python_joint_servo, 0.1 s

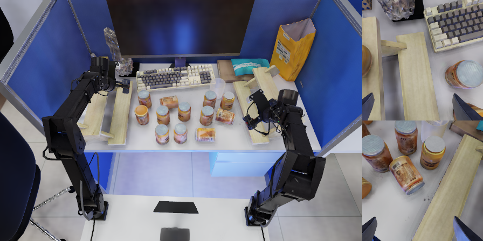R joints -15 84 64 -34 -31 -43, 383 -309 168, 58 36 -73, 60 -80 9, 87. L joints -1 106 95 -36 1 5, 507 296 178, 64 -5 -77, -10 -100 -2, 87. Camera -181 -23 925, 56 2 -83, 4 -100 1
right.servo_j([-0.263, 1.462, 1.120, -0.602, -0.533, -0.758])
right.gripper.move(0.087)
left.servo_j([-0.016, 1.850, 1.650, -0.630, 0.015, 0.093])
left.gripper.move(0.087)

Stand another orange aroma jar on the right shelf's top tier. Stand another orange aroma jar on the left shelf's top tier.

right.servo_j([-0.107, 1.666, 1.306, -0.766, -0.548, -0.907])
right.gripper.move(0.088)
left.servo_j([-0.117, 1.974, 1.760, -0.763, -0.004, 0.074])
left.gripper.move(0.088)
